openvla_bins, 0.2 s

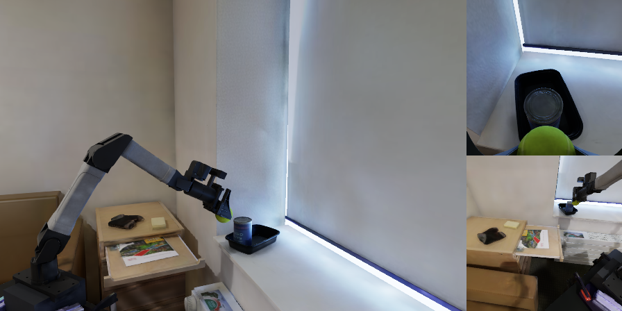R -34 225 1158, 72 41 55, 56 13 -82, 57. Camera 574, 1 -99 -13

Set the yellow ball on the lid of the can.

128 128 128 128 128 128 170
